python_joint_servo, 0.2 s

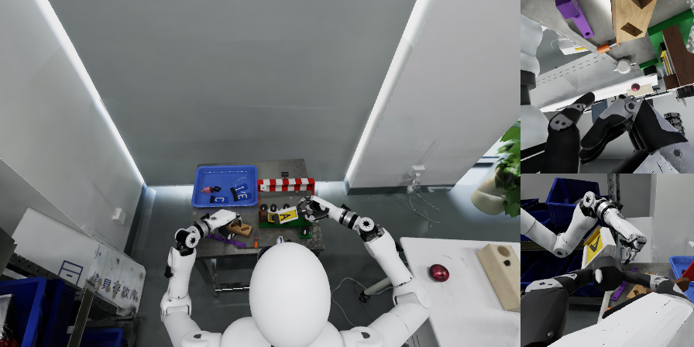R joints -46 -49 30 -99 -51 21 26, 464 -106 227, -20 98 -2, 98 20 -7, 28, tips -5 111 212, -5 156 204, -15 117 145, -33 120 143, -51 125 142. L joints -35 24 0 -111 -27 7 -74, 444 142 117, -27 -78 -56, 87 -45 20, 29, tips 86 100 177, 88 160 182, 74 120 126, 90 121 117, 107 125 111. Camera -59 52 1117, 62 -1 -78, -1 -100 0
right.servo_j([-0.809, -0.852, 0.525, -1.732, -0.894, 0.366, 0.460])
right.gripper.move(0.028)
right.move_thumb(-0.005, 0.111, 0.212)
right.move_index(-0.005, 0.156, 0.204)
right.move_middle(-0.015, 0.117, 0.145)
right.move_ring(-0.033, 0.120, 0.143)
right.move_little(-0.051, 0.125, 0.142)
left.servo_j([-0.608, 0.415, -0.002, -1.932, -0.479, 0.115, -1.292])
left.gripper.move(0.029)
left.move_thumb(0.086, 0.100, 0.177)
left.move_index(0.088, 0.160, 0.182)
left.move_middle(0.074, 0.120, 0.126)
left.move_ring(0.090, 0.121, 0.117)
left.move_little(0.107, 0.125, 0.111)

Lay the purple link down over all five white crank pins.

right.servo_j([-0.962, -0.883, 0.571, -1.642, -0.692, 0.224, 0.631])
right.gripper.move(0.000)
left.servo_j([-0.575, 0.493, -0.058, -1.834, -0.497, 0.014, -1.273])
left.gripper.move(0.036)
left.move_thumb(0.086, 0.101, 0.177)
left.move_index(0.088, 0.159, 0.182)
